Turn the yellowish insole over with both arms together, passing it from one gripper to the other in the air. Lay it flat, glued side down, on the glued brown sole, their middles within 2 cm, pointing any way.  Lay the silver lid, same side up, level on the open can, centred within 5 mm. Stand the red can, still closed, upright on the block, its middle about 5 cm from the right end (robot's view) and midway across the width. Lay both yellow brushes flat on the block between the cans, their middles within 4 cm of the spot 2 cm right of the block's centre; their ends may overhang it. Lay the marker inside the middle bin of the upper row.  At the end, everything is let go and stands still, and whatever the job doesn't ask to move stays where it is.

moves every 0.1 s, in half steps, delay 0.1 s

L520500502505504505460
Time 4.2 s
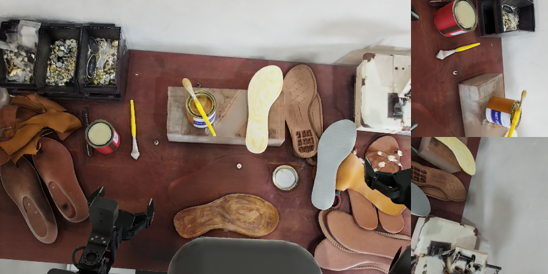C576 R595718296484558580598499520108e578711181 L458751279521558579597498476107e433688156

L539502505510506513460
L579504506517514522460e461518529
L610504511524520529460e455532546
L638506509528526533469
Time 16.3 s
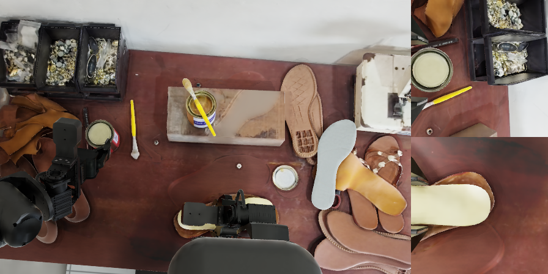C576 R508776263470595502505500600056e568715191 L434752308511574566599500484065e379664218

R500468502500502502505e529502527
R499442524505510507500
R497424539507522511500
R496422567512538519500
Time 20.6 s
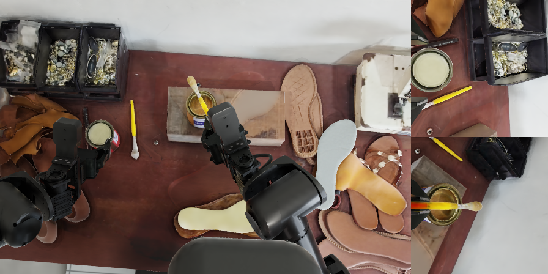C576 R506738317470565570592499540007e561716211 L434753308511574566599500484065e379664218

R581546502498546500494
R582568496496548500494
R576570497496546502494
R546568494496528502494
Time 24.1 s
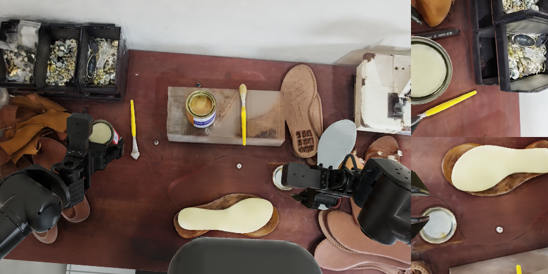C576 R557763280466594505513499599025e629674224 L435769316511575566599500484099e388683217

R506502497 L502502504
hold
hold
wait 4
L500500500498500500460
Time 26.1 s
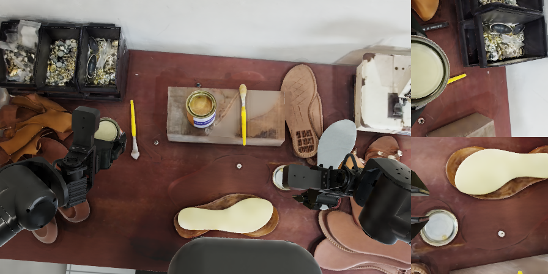C576 R558763279466594504511500599025e630674224 L445752312514576564598501478072e385677220

L627448454502516498490
L633452463500516498490e554578513
L638456475500516496490e572590525
L641462499501514496490
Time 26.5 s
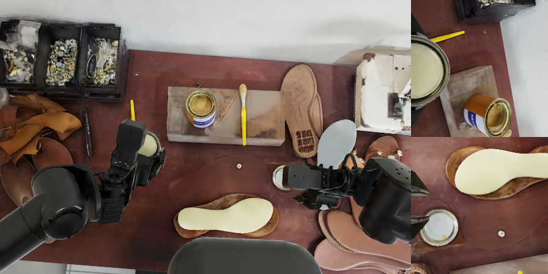C576 R558763279466594504511500599025e630674224 L471744302520577560595501468072e393688223

L641470513502514498490
L639480533502514498490
L637488546502514498490
L628496561502512498490
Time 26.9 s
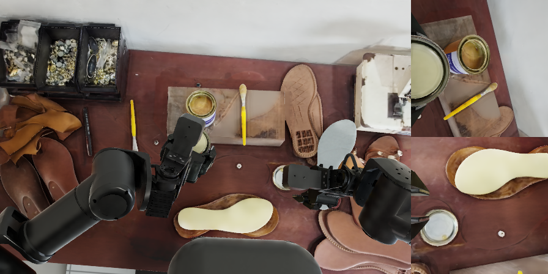C576 R558763279466594504511500599025e630674224 L499740305527577558591499459072e414703235

L621502570500512500490
L618508574500512500490
L618506574502512500490e608486571
L603508566500510500490e592476563
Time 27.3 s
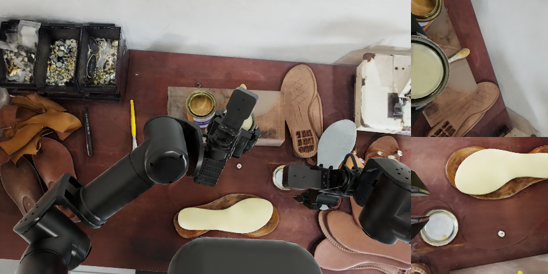C576 R558763279466594504511500599025e630674224 L525742318532577555587499451072e436705251

L590508557500508500490
L554526542
L531542520
L509544505
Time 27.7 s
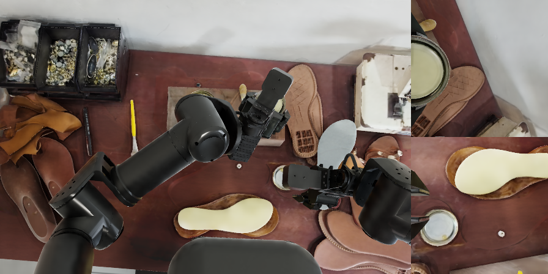C576 R558763279466594504511500599025e630674224 L540747328535577554585499447072e450701260

L504528501e495492511
L504512501e493490511
hold
hold
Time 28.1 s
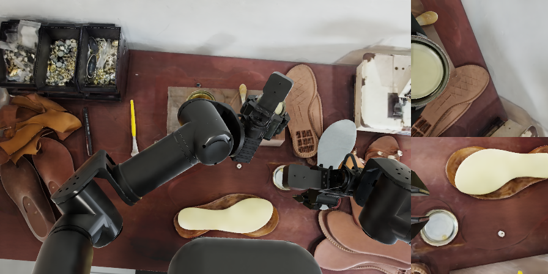C576 R558763279466594504511500599025e630674224 L541752328535577554585499447072e450700261

hold
hold
L498500500500502500516
L498500500500502500516
L493484493500500500514
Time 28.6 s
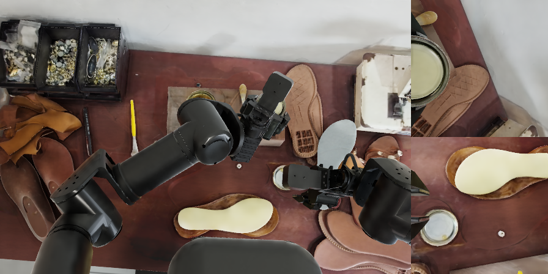C576 R558763279466594504511500599025e630674224 L541752329535577553584499447078e449700261

L492468485
L466460466500494500500e456504489
L441460449502490500500e436514474
L417478434504484500500
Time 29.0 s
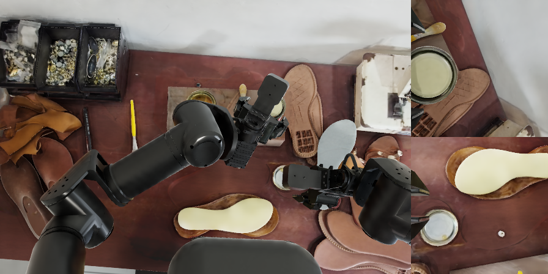C576 R558763279466594504511500599025e630674224 L535745324533577555586499450087e443701259

L404492423502478498500
L395502418500478498500
L393500421500478498500
L387512437502476498500
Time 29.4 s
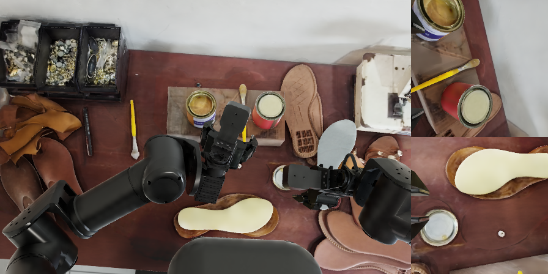C576 R558763279466594504511500599025e630674224 L514743310523576561593500464087e426705244

L381522452502474500500e419494401
L376536475500474500500e428486410
L378542493500474498500
L375550516502474502500
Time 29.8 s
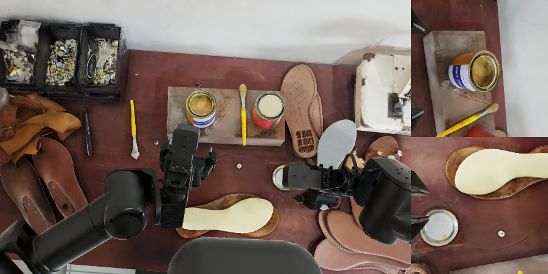C576 R558763279466594504511500599025e630674224 L490748303512574566598500483087e410703227

L382554527502476502500
L392556536500476502500
L400554541500478500500
L420546538500484500500
